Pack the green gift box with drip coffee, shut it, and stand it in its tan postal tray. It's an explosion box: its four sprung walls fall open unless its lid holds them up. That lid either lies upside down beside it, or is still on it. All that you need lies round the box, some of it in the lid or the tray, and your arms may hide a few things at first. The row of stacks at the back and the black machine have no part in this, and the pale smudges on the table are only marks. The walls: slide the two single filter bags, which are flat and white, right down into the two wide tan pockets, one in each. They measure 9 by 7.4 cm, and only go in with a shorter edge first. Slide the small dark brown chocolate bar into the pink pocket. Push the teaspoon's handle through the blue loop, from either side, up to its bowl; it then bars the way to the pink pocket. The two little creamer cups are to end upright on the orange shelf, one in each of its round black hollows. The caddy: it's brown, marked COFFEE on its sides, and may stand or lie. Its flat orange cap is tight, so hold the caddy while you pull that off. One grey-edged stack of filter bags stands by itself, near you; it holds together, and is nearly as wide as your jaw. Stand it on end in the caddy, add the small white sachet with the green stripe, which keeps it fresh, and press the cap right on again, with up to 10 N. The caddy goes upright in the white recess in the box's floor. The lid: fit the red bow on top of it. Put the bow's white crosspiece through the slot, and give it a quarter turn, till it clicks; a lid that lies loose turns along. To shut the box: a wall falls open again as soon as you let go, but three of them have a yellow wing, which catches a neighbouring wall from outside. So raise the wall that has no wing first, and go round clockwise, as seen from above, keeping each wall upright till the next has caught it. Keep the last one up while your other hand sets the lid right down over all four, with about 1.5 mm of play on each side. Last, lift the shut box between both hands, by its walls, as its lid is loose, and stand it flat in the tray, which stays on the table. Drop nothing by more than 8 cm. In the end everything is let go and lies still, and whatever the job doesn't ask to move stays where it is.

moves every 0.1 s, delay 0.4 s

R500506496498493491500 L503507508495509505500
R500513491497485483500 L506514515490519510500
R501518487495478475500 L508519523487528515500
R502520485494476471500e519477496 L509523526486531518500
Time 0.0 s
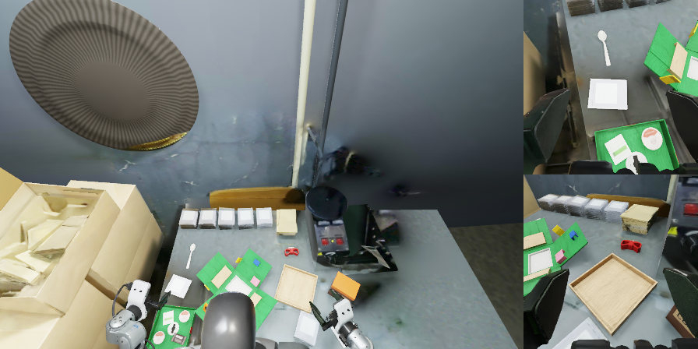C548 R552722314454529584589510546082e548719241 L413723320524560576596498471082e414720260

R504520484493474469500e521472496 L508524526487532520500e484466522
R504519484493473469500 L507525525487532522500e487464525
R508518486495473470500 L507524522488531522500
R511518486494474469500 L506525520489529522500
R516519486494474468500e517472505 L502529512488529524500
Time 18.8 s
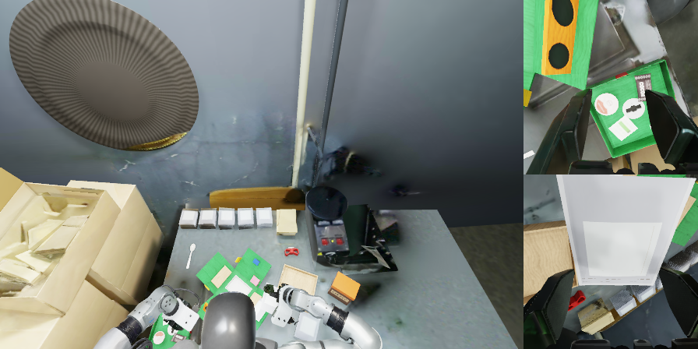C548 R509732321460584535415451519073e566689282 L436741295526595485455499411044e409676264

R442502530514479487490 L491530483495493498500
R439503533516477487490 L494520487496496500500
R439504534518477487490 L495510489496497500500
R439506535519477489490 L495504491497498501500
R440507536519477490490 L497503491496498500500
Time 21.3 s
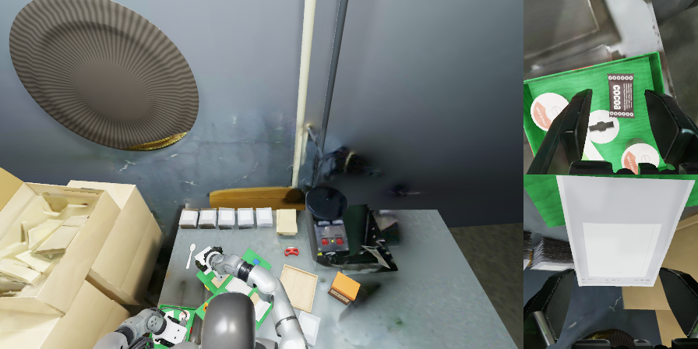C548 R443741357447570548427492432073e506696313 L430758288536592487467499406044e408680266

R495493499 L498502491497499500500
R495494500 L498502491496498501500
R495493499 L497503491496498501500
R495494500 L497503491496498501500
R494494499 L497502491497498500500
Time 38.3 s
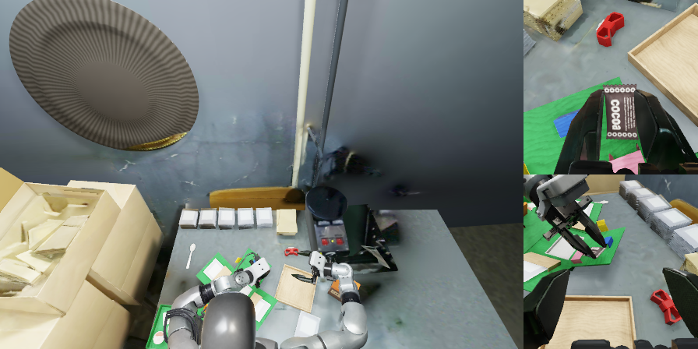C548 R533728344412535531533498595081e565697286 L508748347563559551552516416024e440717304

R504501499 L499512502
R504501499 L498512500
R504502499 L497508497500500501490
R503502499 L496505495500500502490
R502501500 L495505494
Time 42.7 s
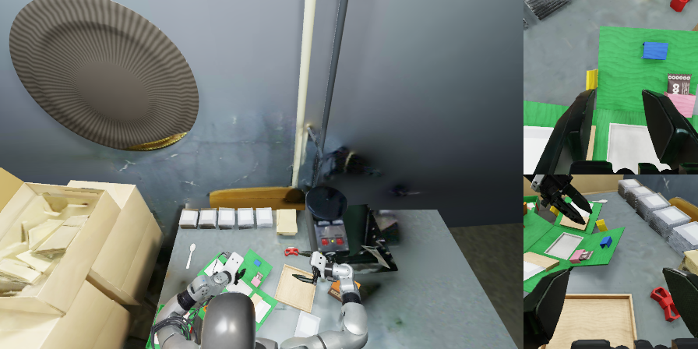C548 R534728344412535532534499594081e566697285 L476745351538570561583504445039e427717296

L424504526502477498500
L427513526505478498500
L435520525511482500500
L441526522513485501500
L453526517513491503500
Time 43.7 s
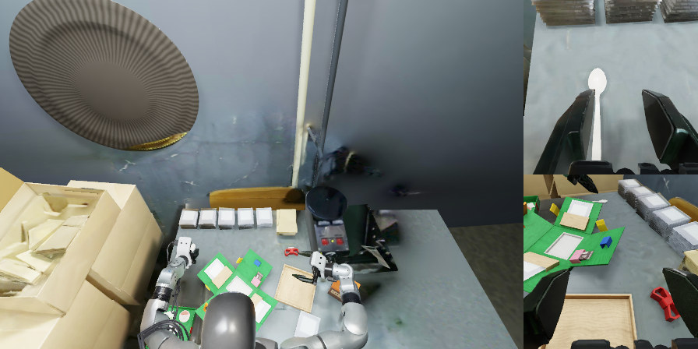C548 R534728344412535532534499594081e566697285 L425755371509564577599498490039e420715292

L493498502
L497497501
L497498500
L497498500
L495499500
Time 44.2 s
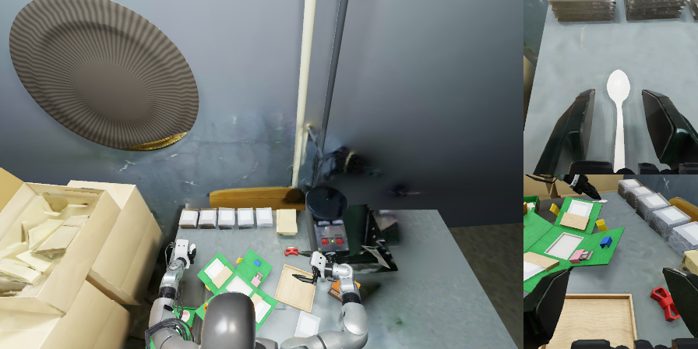C548 R534728344412535532534499594081e566697285 L422760374507560580600499492039e424717294

L495499500
L495499500
L496499500
L496499500
L496498500
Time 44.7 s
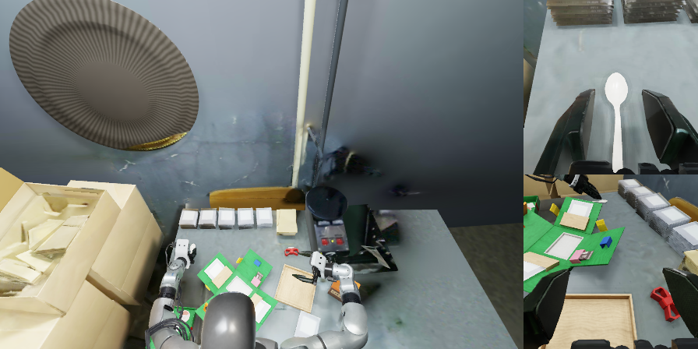C548 R534728344412535532534499594081e566697285 L422760374507560580600500492039e424717294

L496499500
L496503505
L496506508499499502500
L495507509
L494505506
L493503502
L494499501
L496499502
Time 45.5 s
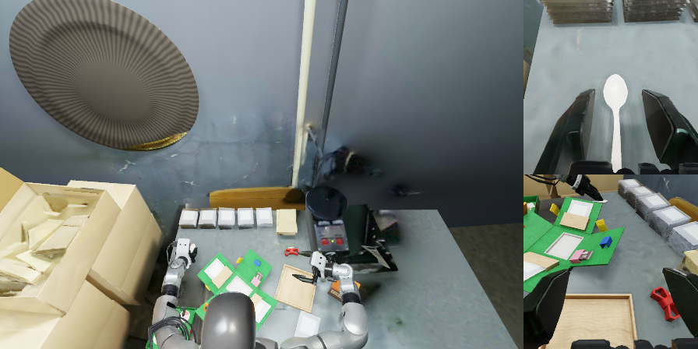C548 R534728344412535532534499594081e566697285 L423762376507560580600499492039e426717296

L497502502
L496502502
L496502501
L496503502
L497503502
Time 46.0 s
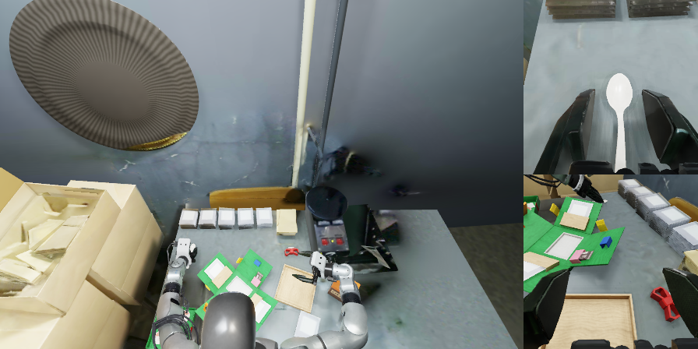C548 R534728344412535532534499594081e566697285 L422765376506561579600500493039e429717299

L496501501
L495500499
L496500499499501502460
L496500499499501502460
L495500499499500502475
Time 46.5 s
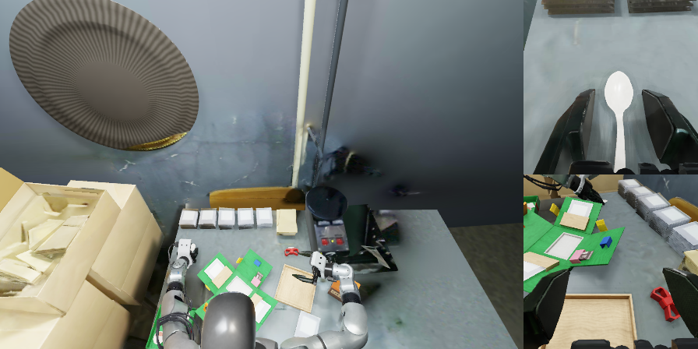C548 R534728344412535532534499594081e566697285 L423766377506560580600499493039e432717300

L496500499499500502478
L497500499499500502478
L497500499499500502478
L497500499
L495501499
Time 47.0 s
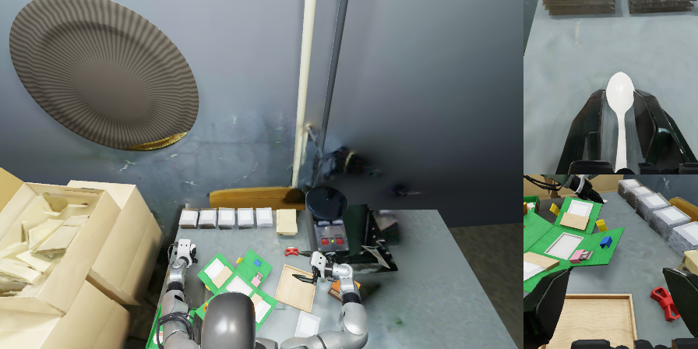C548 R534728344412535532534499594081e566697285 L422766377506560580600500492023e432717301

L495500499
L495501499
L496500499
L496500499
L496501499
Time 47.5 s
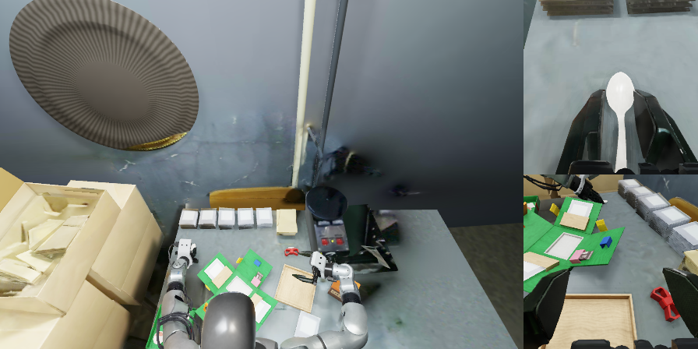C548 R534728344412535532534499594081e566697285 L423766377506560580600500493023e432717301

L496500499
L495500498
L497500498
L496500499
L496501499
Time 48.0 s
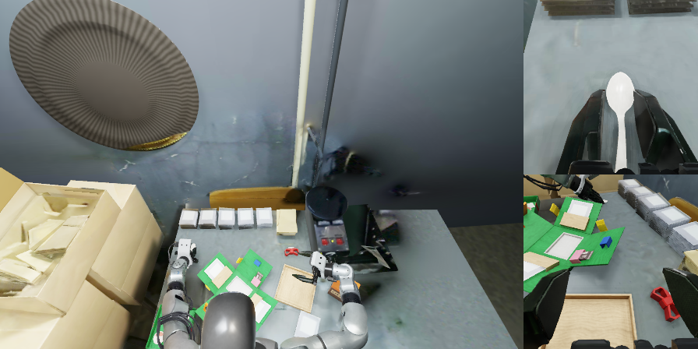C548 R534728344412535532534499594081e566697285 L423766377506560580600500493023e432717301

L495501499
L496500499
L496500499
L497500499
L497494491499504502490
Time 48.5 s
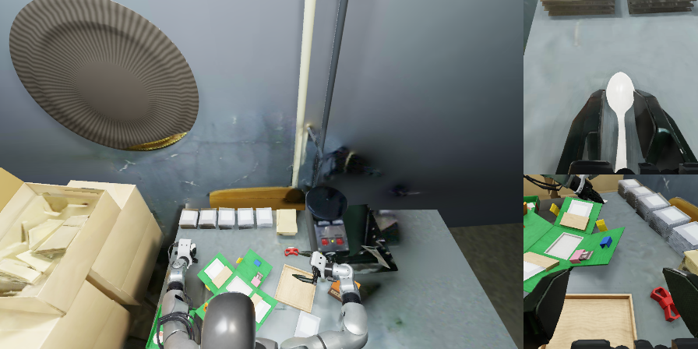C548 R534728344412535532534499594081e566697285 L423766377506560580600500492023e432717301

L497487484499507502490
L502488473499513500490
L509489470501517498490
L506492475501515499490
L505492475502515499490
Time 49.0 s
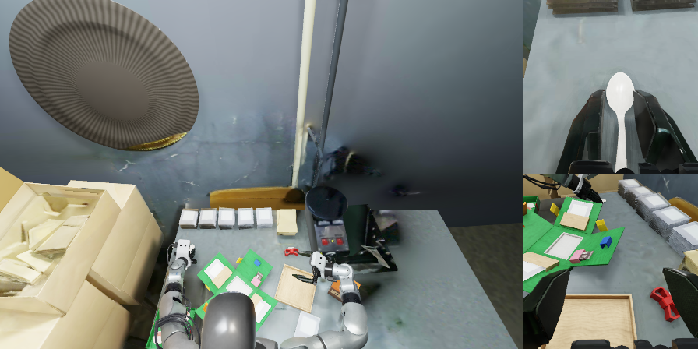C548 R534728344412535532534499594081e566697285 L420766373507562579599503490023e428717297

L503493473502515499490
L499495472502514499490
L501494479502512499490
L498495483502509500490
L497496485502507500490
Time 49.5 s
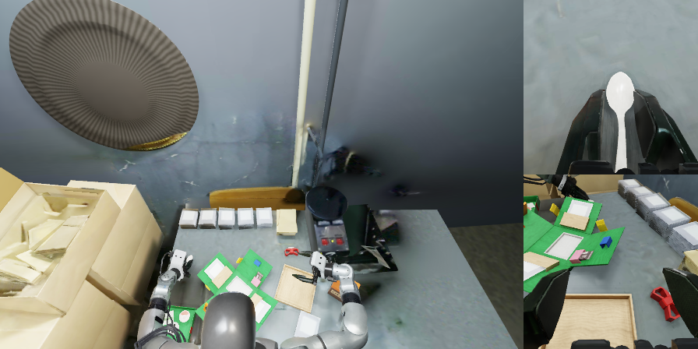C548 R534728344412535532534499594081e566697285 L422765359525563574594501467023e417717284

L496496488502506500490
L495496491501505501490
L494497494501503501490
L494500496
L493503496
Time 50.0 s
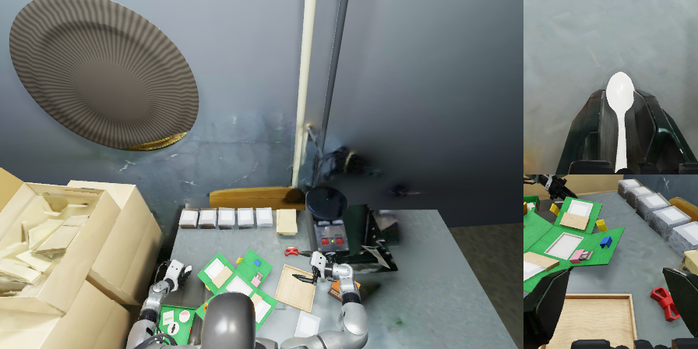C548 R534728344412535532534499594081e566697285 L423765350538561569588499452023e413716277

L493505496500500502490
L494505496
L494505496499501502490
L494505496
L494504497
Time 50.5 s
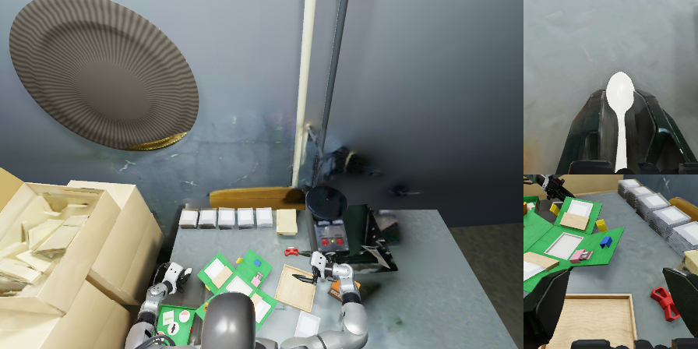C548 R534728344412535532534499594081e566697285 L423765348541560569586500449023e413716276

L494502498499499501518
L494502498499499501518
L494502498499499501514
L494502498
L495503497
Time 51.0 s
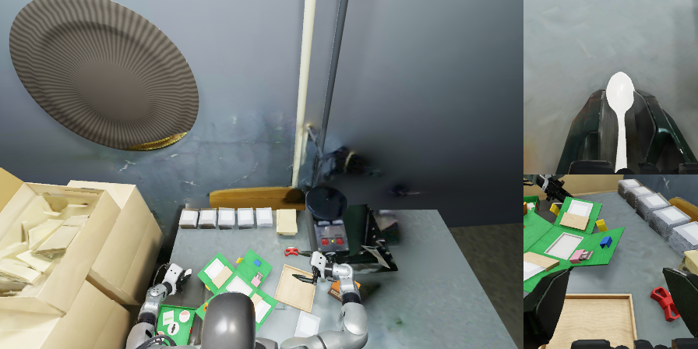C548 R534728344412535532534499594081e566697285 L423766348542560569585500448025e413716276

L495502497
L495502498
L495502497
L495503497
L495502498
L494502497
L494502497
L494502498
L494502498
L494502497
L494502497
L494502498
L494502498
L494503497
L494502497
L497494499496501502500
L500486500494502502500
L499485499489504502500
L498488498486504502500
L495491496482504505500
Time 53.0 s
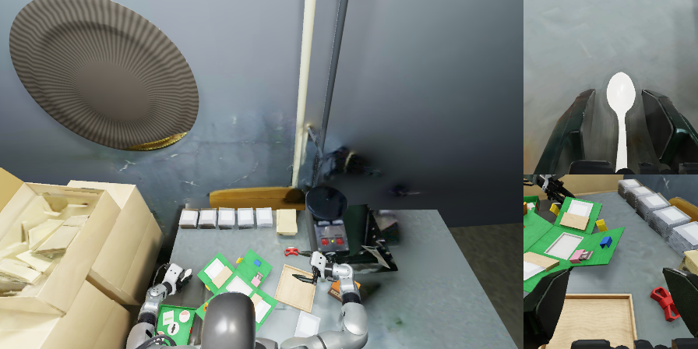C548 R534728344412535532534499594081e566697285 L423766348542561568585500448039e413715277

L493491494479503507500
L491490493476502511500
L490490492475501514500
L489494491475498518500
L489498491475495520500
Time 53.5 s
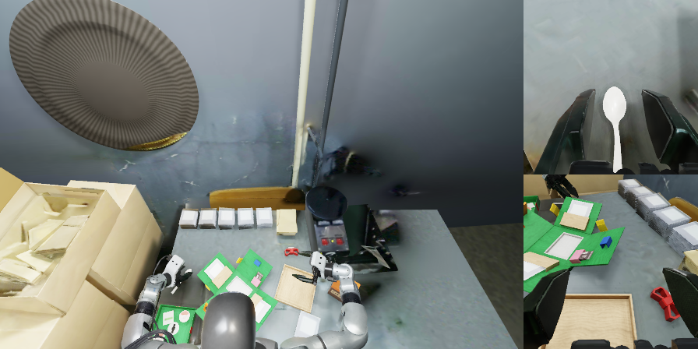C548 R534728344412535532534499594081e566697285 L425758349544574552581494441039e412708283

L488504492479492519500
L486507493484491518500
L487515495489492513500
L489518499494494510500
L489511500498496506500
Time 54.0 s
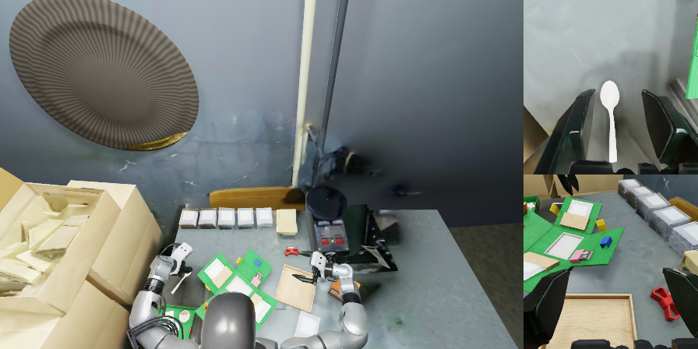C548 R534728344412535532534499594081e566697285 L426754350524594524581494442039e417702295

L490503500500497504500
L491500500500498502500
L492499500
L493499500
L495498500
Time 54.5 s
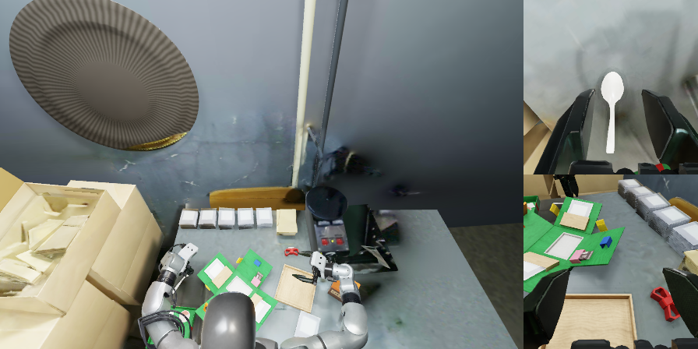C548 R534728344412535532534499594081e566697285 L425760348512598516585498447039e422703301

L494498500
L494498500
L494498500
L493498500
L493498500
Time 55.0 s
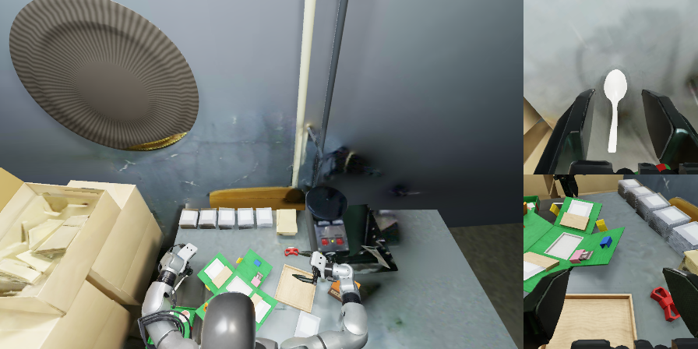C548 R534728344412535532534499594081e566697285 L424760348512598516585499447039e422703300

L493498500
L493498500
L492504499
L493509499500500502500
L494512498
L496508499
L497507500
L498506500
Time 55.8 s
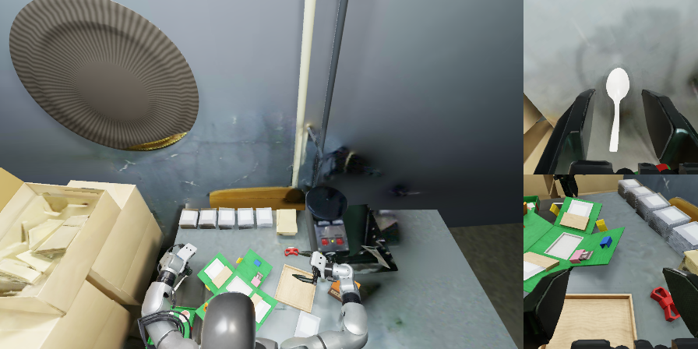C548 R534728344412535532534499594081e566697285 L423761348511598516585499448039e422703300

L498508499
L497507499
L498507500
L498507500
L498506500
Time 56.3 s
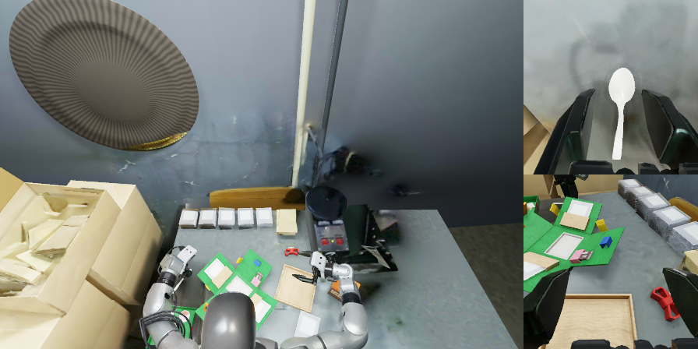C548 R534728344412535532534499594081e566697285 L422764348510598516585500447039e423705300

L498503500
L498501500
L498501500499500501460
L498502500499500501460
L497502499500500502475
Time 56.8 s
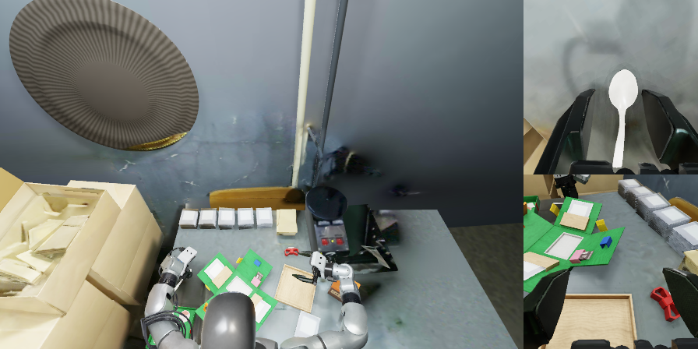C548 R534728344412535532534499594081e566697285 L422767348511598516585499447039e423706300

L498501499500500501478
L498501498499500501478
L498502498499499500478
L498502498
L499501499
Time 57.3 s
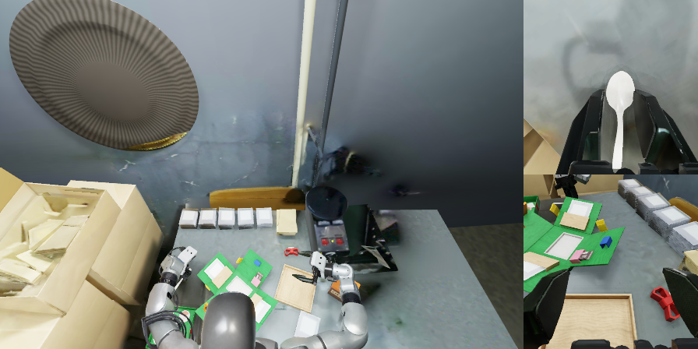C548 R534728344412535532534499594081e566697285 L422767348510598516585500447023e424706301

L499501498
L499501498
L498501498
L498502498
L498502498
L498502498
L498501498
L498501498
L499501498
L498501498
L498501498
L498487498
L498472498
L509463502501507499490
L521465506502514497490
L535463507502523496490
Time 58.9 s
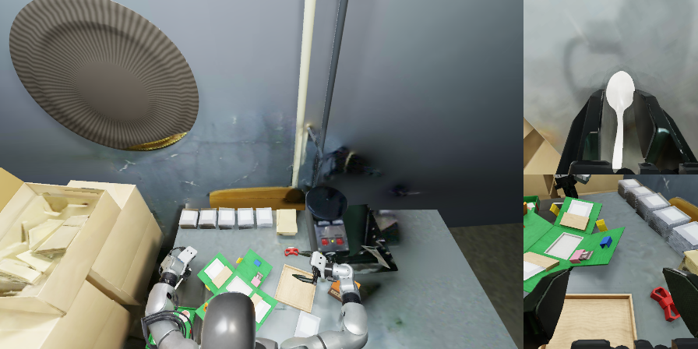C548 R534728344412535532534499594081e566697285 L421766348510598516585500447023e423705301

L542457508504528496490
L549455507506531497490
L554458504506533497490
L562461501507534498490
L566464498507535499490
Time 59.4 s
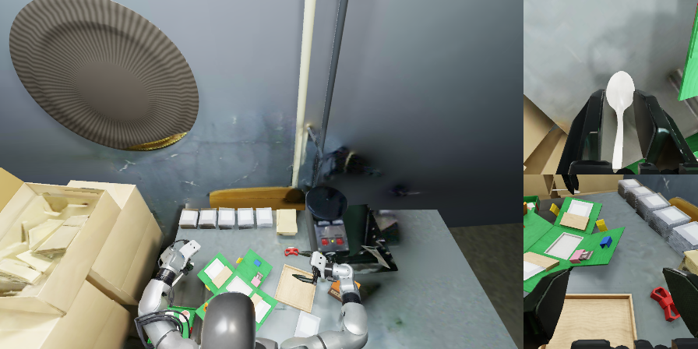C548 R534728344412535532534499594081e566697285 L432748351517597516570499429023e422697301

L570469494508535499490e518494514
L571473491509534500490e522496516
L572477490511533499490
L572481488512531500490
L572491485513531500490
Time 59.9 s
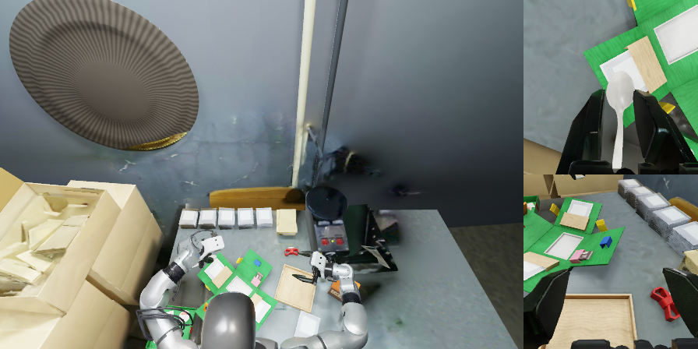C548 R534728344412535532534499594081e566697285 L459732350529595512525505403023e427690306

L572499483514530501490
L568512483514529501490
L566520483515527501490
L557530487516523500490
L548538490515519500490
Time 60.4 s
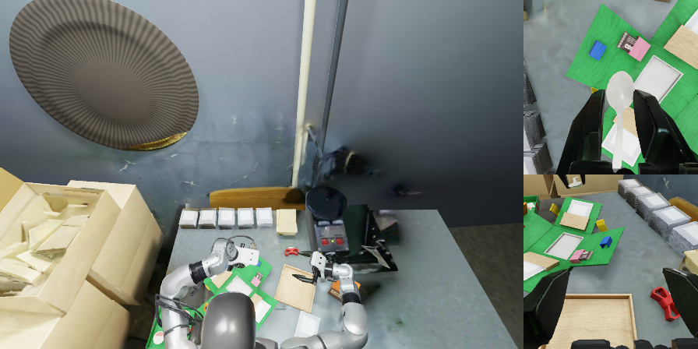C548 R534728344412535532534499594081e566697285 L493728341535593510475520405023e441691312

L533534496513513499490
L523527499510509499490
L514522501507506499490
L511521501505504499490e506518495
L506513501504502499490e503514496
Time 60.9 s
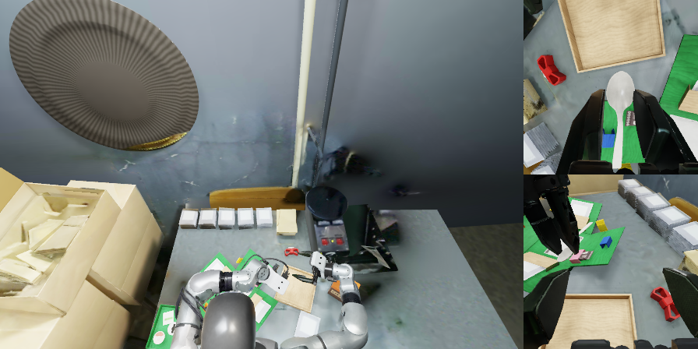C548 R534728344412535532534499594081e566697285 L518742332539591515444537426023e456698313

L503503503503501499490
L502497502
L503497501
L502497501
L502498501
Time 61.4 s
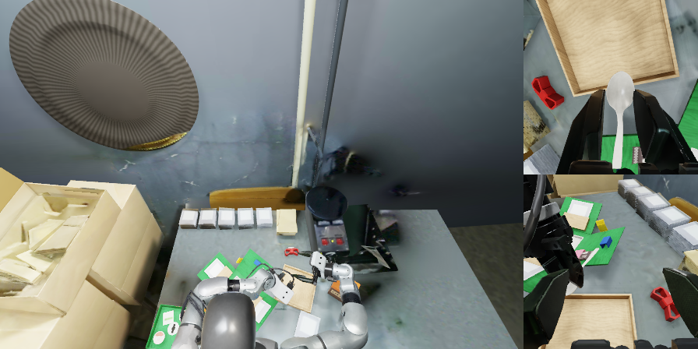C548 R534728344412535532534499594081e566697285 L521751332540590519440541431023e459704311

L502497500
L502497500
L502497500
L502498501
L502498501
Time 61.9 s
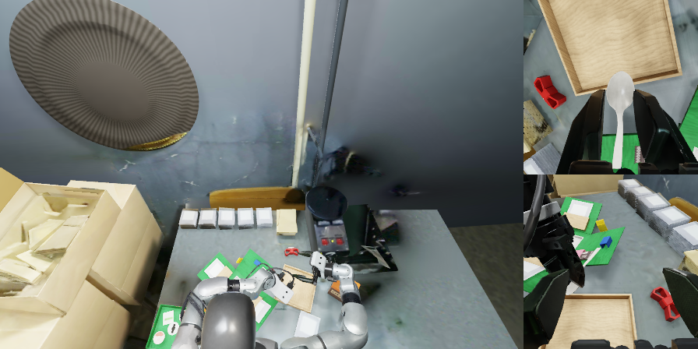C548 R534728344412535532534499594081e566697285 L521751333540589520440542432023e459705311

L502498501
L502498500
L502498500
L500499504499501496490
L498500508498503494490
L500499507498502494490
L503498503499502496490
L504497500
L502499501
L500500504
L498500505
L497499505
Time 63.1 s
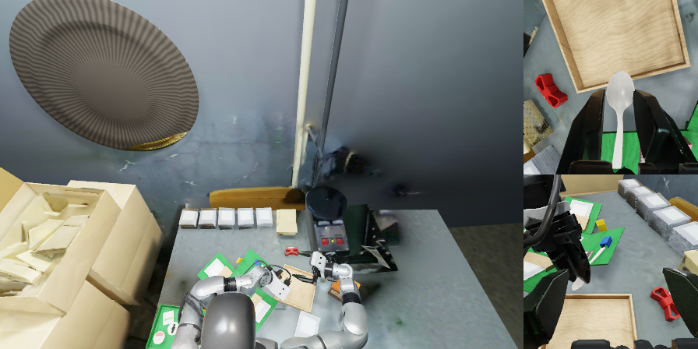C548 R534728344412535532534499594081e566697285 L520751335544588517440543433023e456705311

L497499503
L498498503
L497498505
L497498504
L499498503
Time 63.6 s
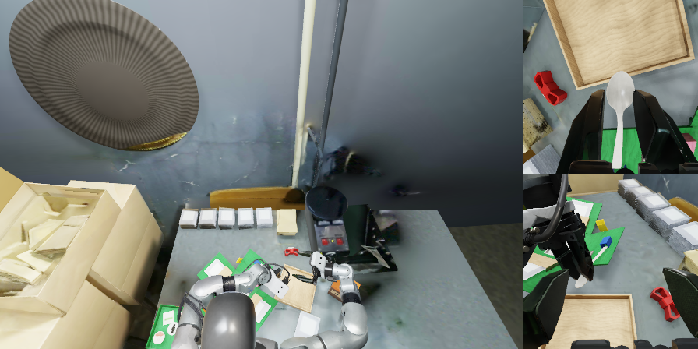C548 R534728344412535532534499594081e566697285 L519752336545588517440543433023e455705312

L501498501
L502498500
L503497500
L503497499
L502498500
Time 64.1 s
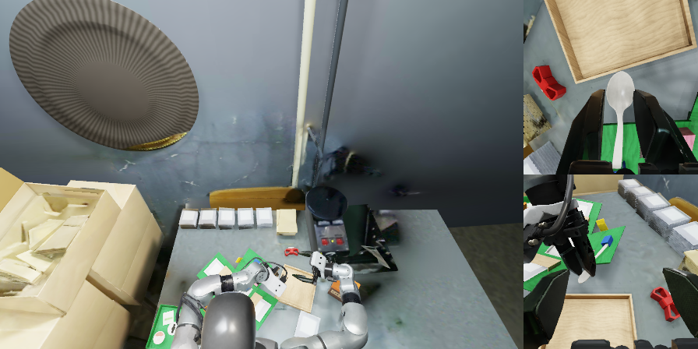C548 R534728344412535532534499594081e566697285 L517752338544588517440543433023e454705312

L503497499
L503497499
L503497499
L503497499
L503498500
L503498499
L502498500
L498498504500499499490
L494498508501498500490
L490499512
L489499513501497500490
L489500513502498501490
L489500513502498501490
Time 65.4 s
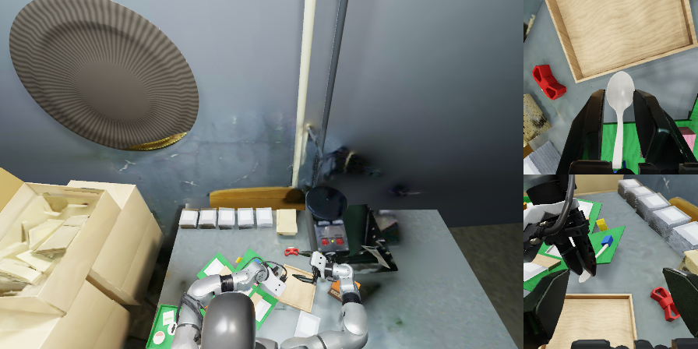C548 R534728344412535532534499594081e566697285 L516752339544588517441543432023e454705312

L488501513503498502490
L487501513503498502490
L488501512
L490500511
L491500509
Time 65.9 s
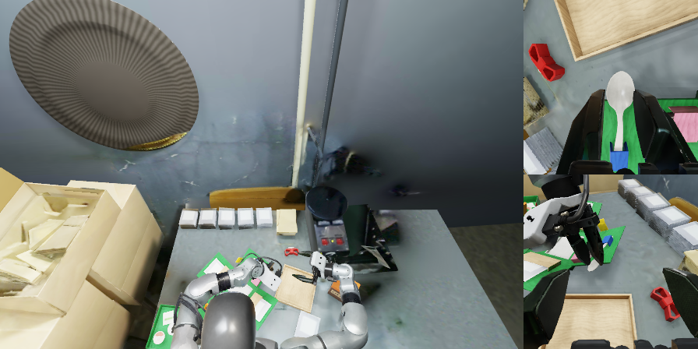C548 R534728344412535532534499594081e566697285 L511753344542588521443544431023e451705312

L495499505
L495499504
L495498504
L494498505500501500490
L494498505
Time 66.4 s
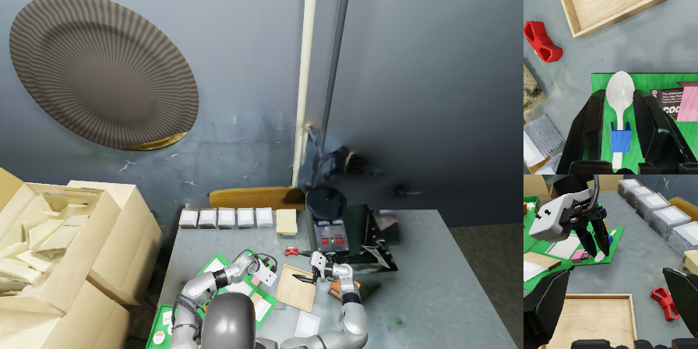C548 R534728344412535532534499594081e566697285 L507753348541588523443544431023e450704312

L494498506
L496497504
L499497503
L500497502
L500497502
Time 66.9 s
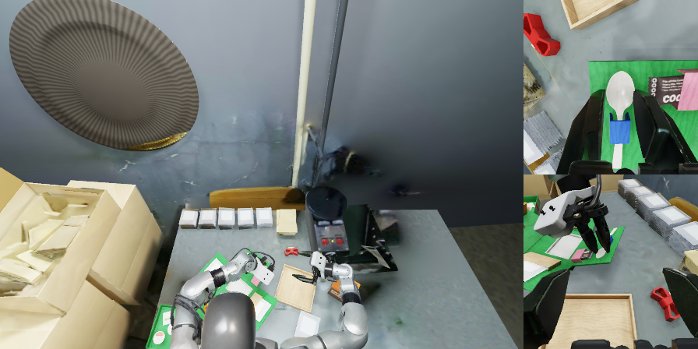C548 R534728344412535532534499594081e566697285 L504753350541589522442544431023e449704312

L500497502
L501497502
L501497502
L500497502
L501497502
L501497502
L501497502
L501497501
